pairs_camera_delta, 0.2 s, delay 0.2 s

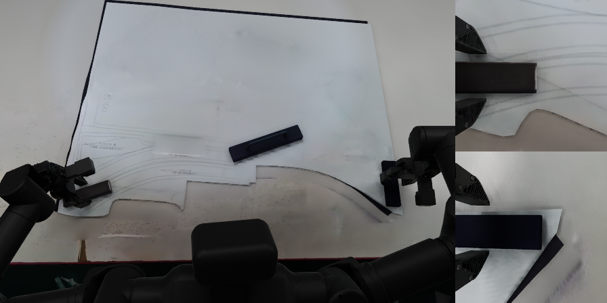R 543 100 1296, -2 36 93, -100 -4 0, 61. L -461 135 1270, 19 30 94, 34 87 -35, 62. Camera 1257, 1 -37 -93

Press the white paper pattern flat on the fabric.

R: position x=+4 y=-11 z=-32 rotation rx=-0.3 ry=+0.0 rz=-0.1 grip=+13 | L: position x=-2 y=-11 z=-32 rotation rx=-0.5 ry=+0.1 rz=+0.1 grip=+13
